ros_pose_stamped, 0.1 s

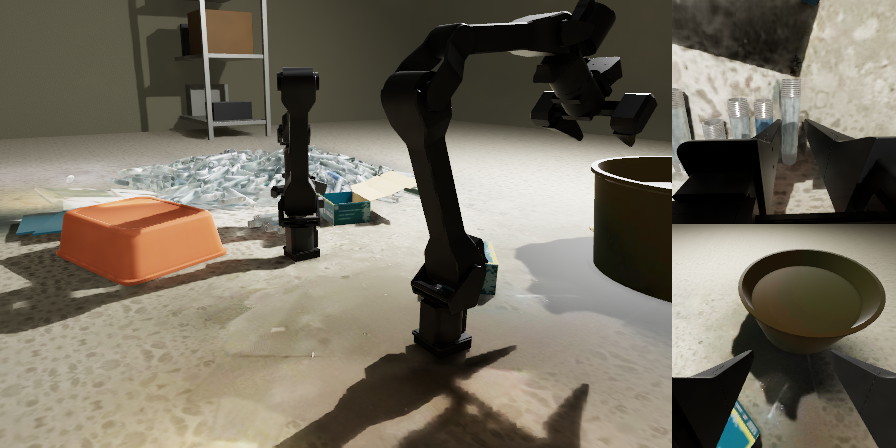R 351 -222 289, 76 1 -65, 2 -100 0, 86. L 80 411 19, 0 0 -100, 5 -100 0, 27. Camera -483 -732 389, 49 82 -28, 86 -51 0
right_pose: {position: {x: 0.3510, y: -0.2219, z: 0.2887}, orientation: {x: -0.908, y: -0.008, z: -0.418, w: 0.004}}
right_gripper: {position: 0.0860}
left_pose: {position: {x: 0.0799, y: 0.4105, z: 0.0187}, orientation: {x: -1.000, y: -0.023, z: -0.002, w: 0.002}}
left_gripper: {position: 0.0267}

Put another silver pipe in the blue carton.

right_pose: {position: {x: 0.3510, y: -0.2218, z: 0.2890}, orientation: {x: -0.908, y: -0.008, z: -0.418, w: 0.004}}
left_pose: {position: {x: 0.0798, y: 0.4096, z: 0.0168}, orientation: {x: -1.000, y: -0.023, z: -0.002, w: 0.002}}
left_gripper: {position: 0.0113}
